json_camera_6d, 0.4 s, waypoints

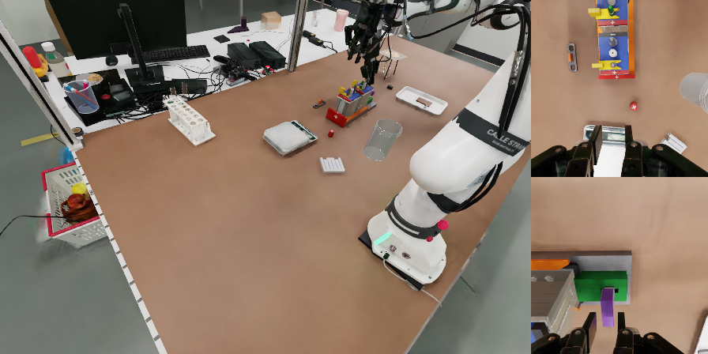R 512 -462 1210, 19 83 52, 73 -47 49, 27. L 323 -434 899, -8 65 76, 68 59 -43, 28. Camera 672, 8 -66 -75
{"right": {"position": [0.512, -0.462, 1.210], "rotation": [-0.657, -0.289, 0.696, 0.730, -0.473, 0.493], "gripper": 0.027}, "left": {"position": [0.323, -0.434, 0.899], "rotation": [0.725, -0.482, 0.492, 0.684, 0.587, -0.432], "gripper": 0.028}}

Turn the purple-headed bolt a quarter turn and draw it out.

{"right": {"position": [0.518, -0.434, 1.225], "rotation": [-0.662, -0.289, 0.692, 0.726, -0.476, 0.496], "gripper": 0.027}, "left": {"position": [0.323, -0.434, 0.899], "rotation": [0.725, -0.483, 0.492, 0.684, 0.587, -0.432], "gripper": 0.028}}
